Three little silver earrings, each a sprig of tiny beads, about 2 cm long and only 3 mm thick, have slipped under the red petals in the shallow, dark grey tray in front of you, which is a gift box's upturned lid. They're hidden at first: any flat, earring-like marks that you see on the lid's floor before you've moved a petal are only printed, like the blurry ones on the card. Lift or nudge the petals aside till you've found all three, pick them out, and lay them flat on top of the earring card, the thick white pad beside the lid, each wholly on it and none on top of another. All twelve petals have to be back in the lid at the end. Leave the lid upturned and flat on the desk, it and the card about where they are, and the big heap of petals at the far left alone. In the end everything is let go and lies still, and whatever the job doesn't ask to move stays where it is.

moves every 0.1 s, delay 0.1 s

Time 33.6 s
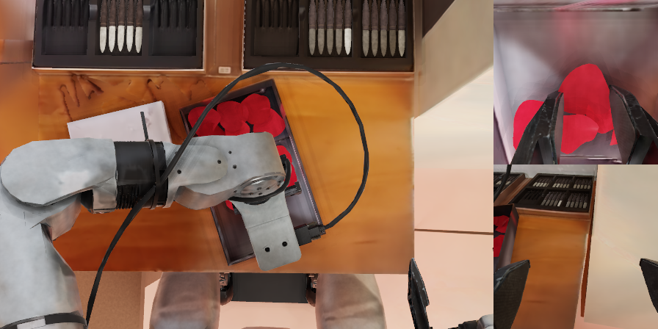C584 R552643242488531594599503511082e548601164 L501671256504598481405499470030e456607258

L501493491
L501486483
L501488485
L501492494
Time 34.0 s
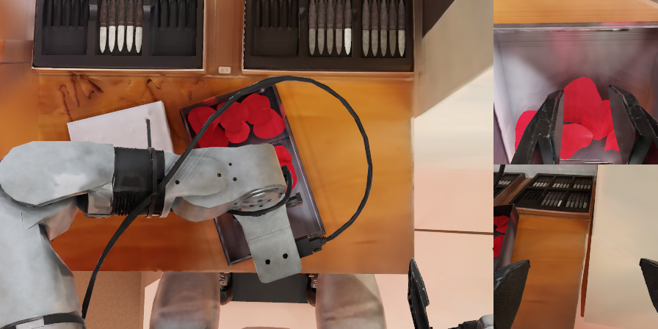C584 R552643242488531594599503511082e548601164 L502669251505598481404499471030e456607258

L501497501
L500498503
L500498504
L500498503
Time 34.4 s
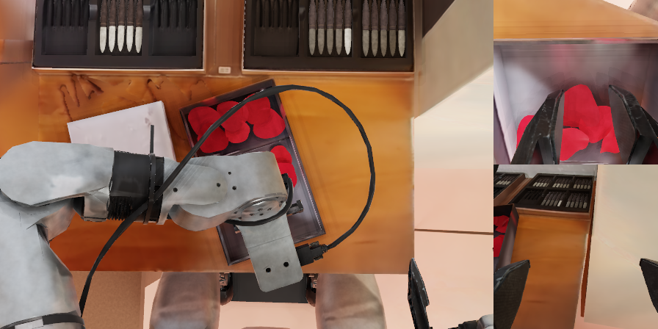C584 R552643242488531594599503511082e548601164 L502668251505598481404499470030e455607258

L500498502
hold
hold
hold
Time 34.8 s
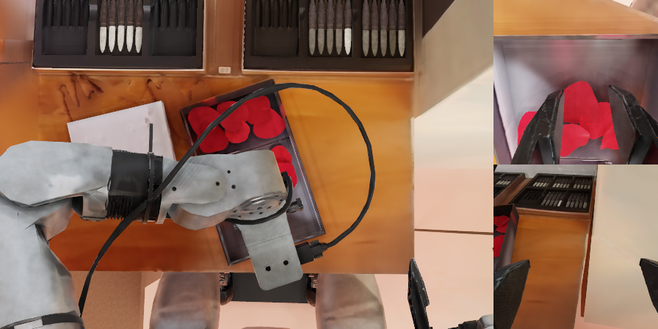C584 R552643242488531594599503511082e548601164 L502668251505598481405499470030e455607258

hold
L501500506500500500516
L501500512500500500516
L500505511500500500509
L500509506
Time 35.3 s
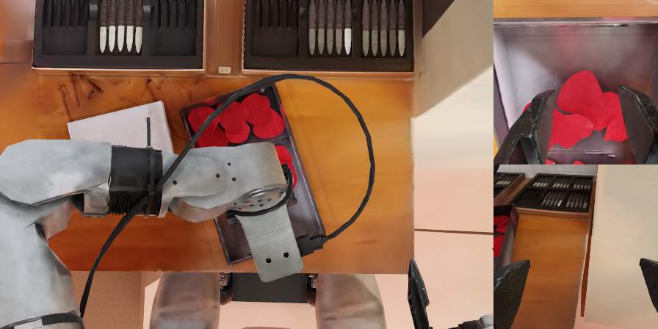C584 R552643242488531594599503511082e548601164 L502668255504598483405499470046e456606258

L501511501
L500512498
L500509497499500500460
L499506498499500500460
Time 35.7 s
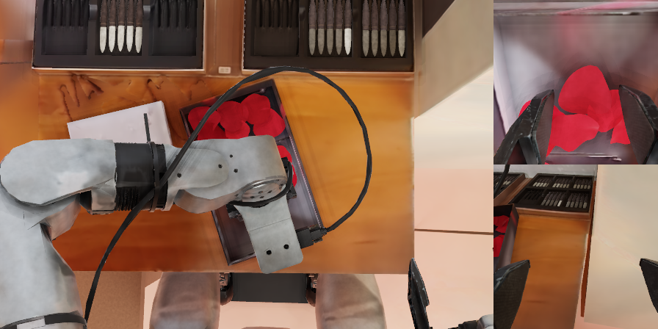C584 R552643242488531594599503511082e548601164 L502671255505598482405499470032e456607258

L500504498499500500469
L500503497498500500482
L500503497499500500483
L500503497499500500483
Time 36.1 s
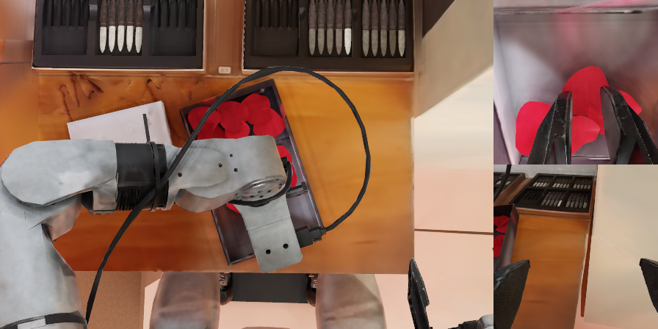C584 R552643242488531594599503511082e548601164 L502671256505598482404499470018e456607258

L500503497
L499503497
L499495489
L499487481
L499488482
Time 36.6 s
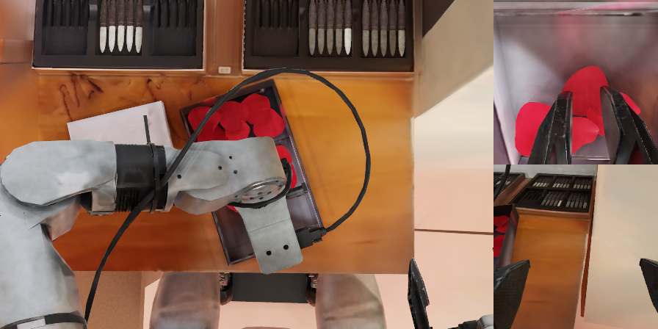C584 R552643242488531594599503511082e548601164 L502670253505598482405500470018e456607258

L499493492
L500497500
L500497501
L500498501
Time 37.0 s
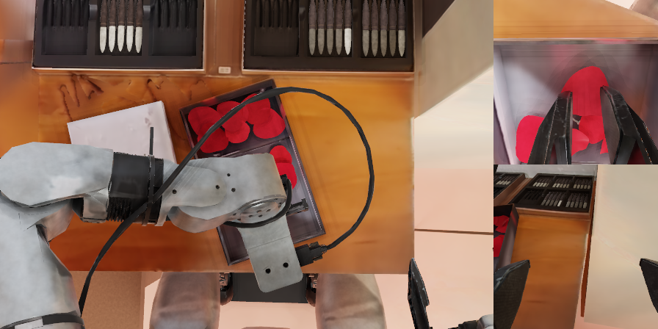C584 R552643242488531594599503511082e548601164 L502669250505598481405499470018e455607258

L500498501
L500498501
hold
hold
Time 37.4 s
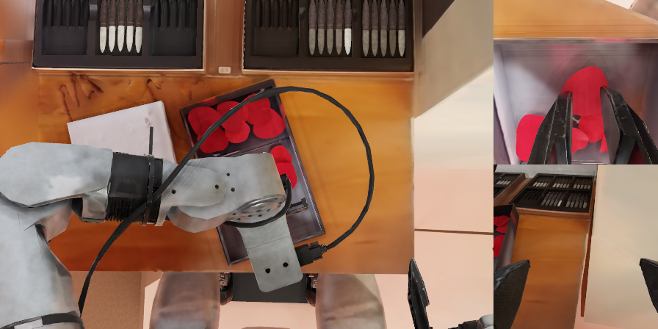C584 R552643242488531594599503511082e548601164 L502668251505598481405499470018e455607258

hold
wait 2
L496502491
L492504483
L492509483
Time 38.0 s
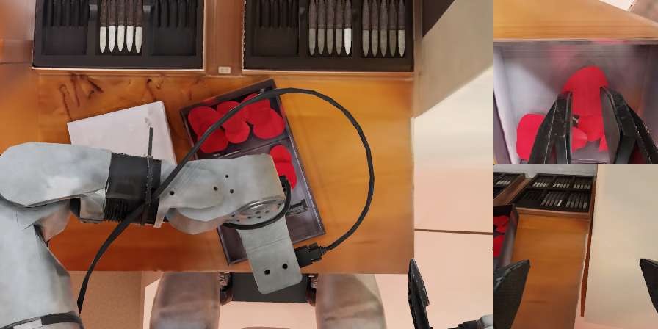C584 R552643242488531594599503511082e548601164 L500668249505598482405499470018e454607257

L496513488
L498510494500500500514
L499506497499500500514
L499503498499500500512
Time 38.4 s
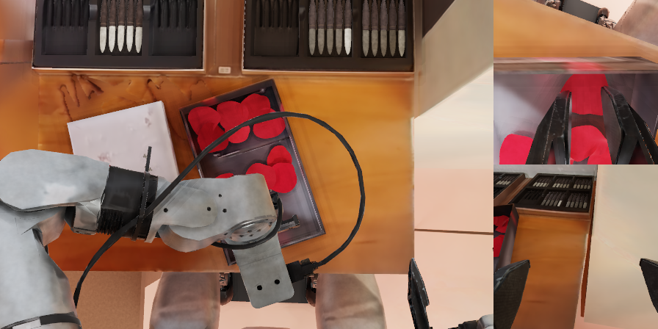C584 R552643242488531594599503511082e548601164 L499671246505598482405500470029e453609256

L499503498
L499503497
L499503497
L499502497
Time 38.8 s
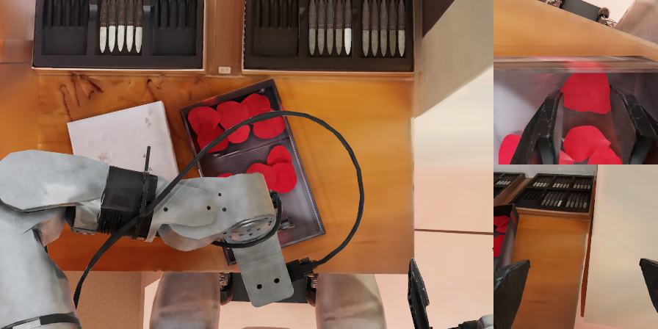C584 R552643242488531594599503511082e548601164 L499671246505598481405500470031e453609256

L499501498
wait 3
L500490501
L501479502
L505480510501500500478
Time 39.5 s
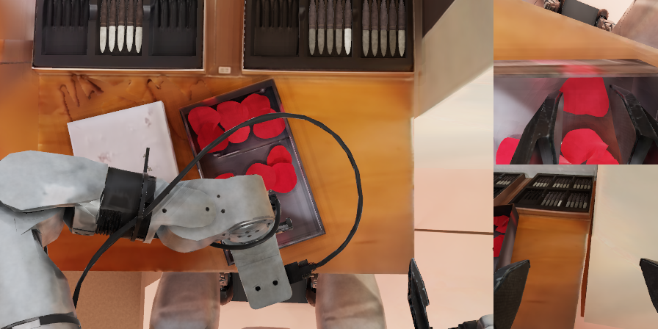C584 R552643242488531594599503511082e548601164 L499669246505598481404499470031e453608257

L509488517502500500478
L511496526503500501488
L512497531503499501500
L509505526
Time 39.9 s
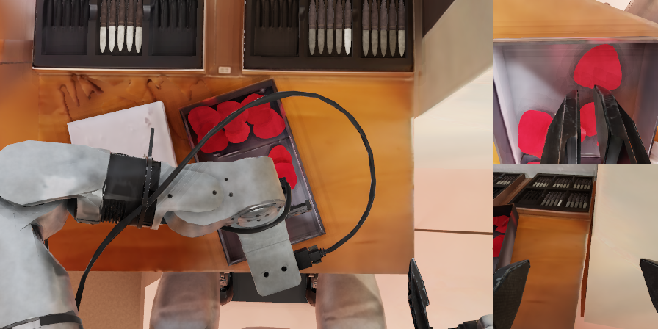C584 R552643242488531594599503511082e548601164 L502666253504599484404499471008e455606258

L505512518
L502512511
L500510506
L498505511
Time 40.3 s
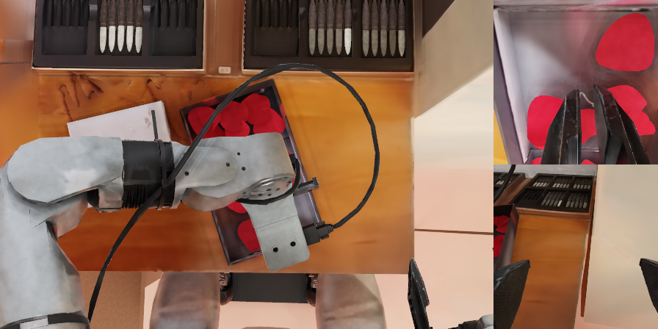C584 R552643242488531594599503511082e548601164 L503670257504599484405499470007e458607259

L497501517
L495499521
L494498524
L494498526
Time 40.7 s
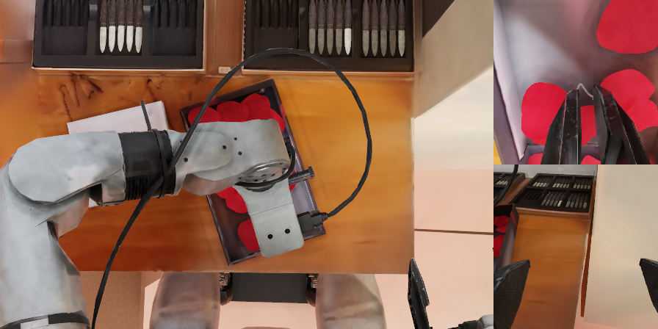C584 R552643242488531594599503511082e548601164 L502671261504599483404499472007e458606259

L493498526
L495487516501496500507
L501475502500496499507
L503476496500486498505
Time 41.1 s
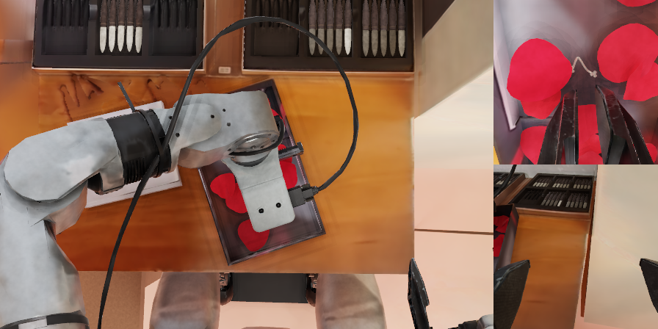C584 R552643242488531594599503511082e548601164 L499668267504599484405499469013e457605259

L505485494499477497500
L504493495498471497500
L504495495498470497500
L504496495498469498500
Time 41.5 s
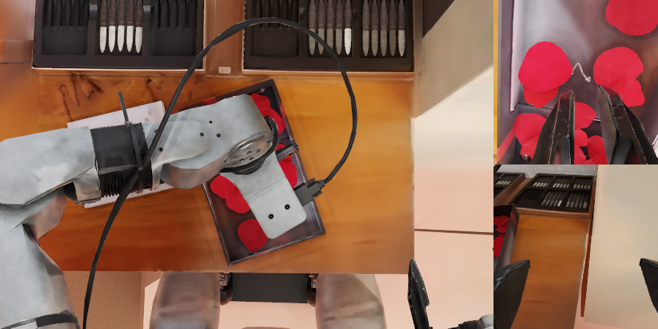C584 R552643242488531594599503511082e548601164 L500666263510598484418499443015e453605258

L503496494499469498500
L502496496499469498500
L502496497499470497500
L501502498499475498500
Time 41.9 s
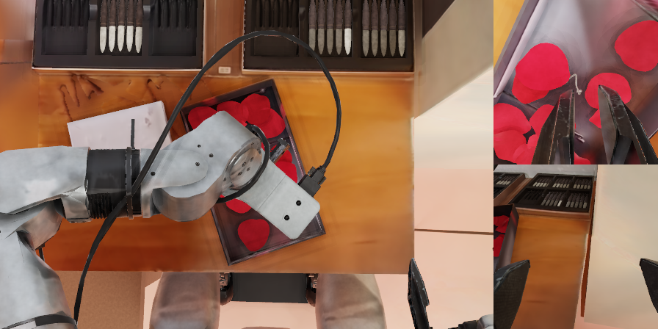C584 R552643242488531594599503511082e548601164 L501666260518597486443499418015e451609256

L501507497500481498500
L501505500500489499500
L502500501501495499500
L502498503
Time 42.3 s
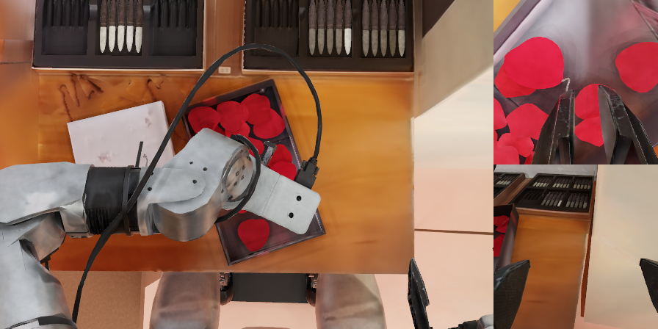C584 R552643242488531594599503511082e548601164 L500668259521597488457498410015e450612254

L502498502
L502498502
L502498501
L502499501
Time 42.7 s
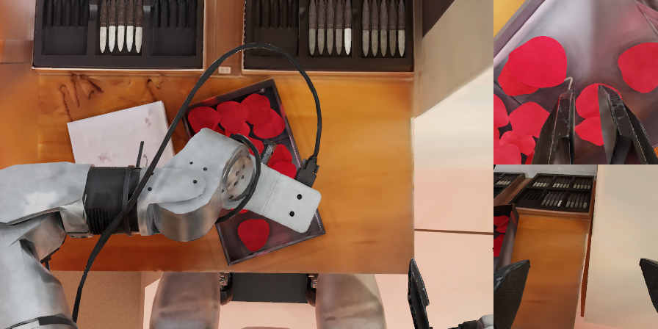C584 R552643242488531594599503511082e548601164 L500668259521597489458499409015e450612254

hold
hold
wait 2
L500501504500498500500
L500502507500496500500
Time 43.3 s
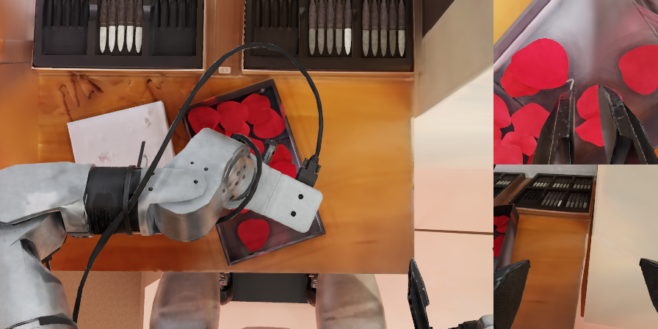C584 R552643242488531594599503511082e548601164 L501668260522597489458499409015e451613254

L500503509500495500500
L499504508500495500500
L500506505499497500500
L500508502
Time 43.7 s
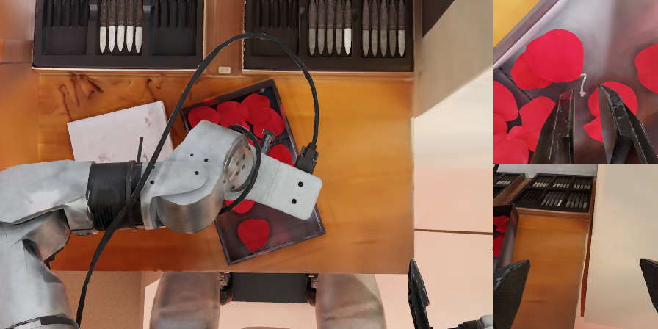C584 R552643242488531594599503511082e548601164 L501669263522597491464499407015e451613253

L500508500
L500508499
L500507499
L500507499
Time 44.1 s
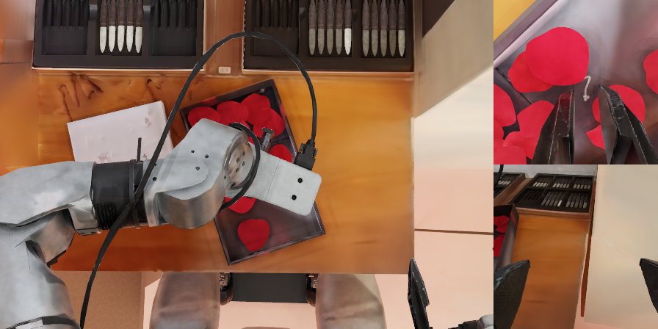C584 R552643242488531594599503511082e548601164 L501671263522597490464499407015e451614253

L499504500501500501486
L499503499501500501486
L498503497
L498503497
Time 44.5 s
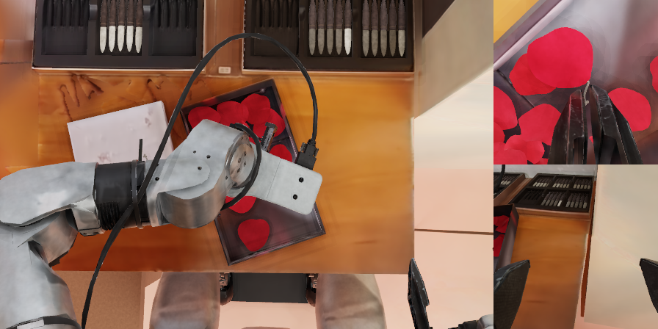C584 R552643242488531594599503511082e548601164 L501672263523597491465500406002e452614253

L498503497
L498503497
L498502497
L498502498
L498489498
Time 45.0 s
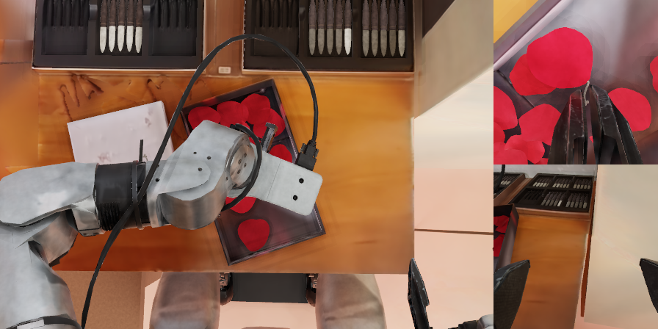C584 R552643242488531594599503511082e548601164 L501672263523597492464501407002e451614253

L498476498
L498466499
L501462503
L501474503
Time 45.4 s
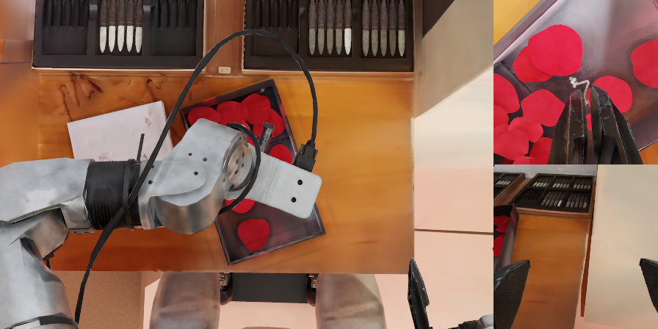C584 R552643242488531594599503511082e548601164 L500664262521597491464499407002e451611254

L502486502
L502493503
L502494504
L502495504
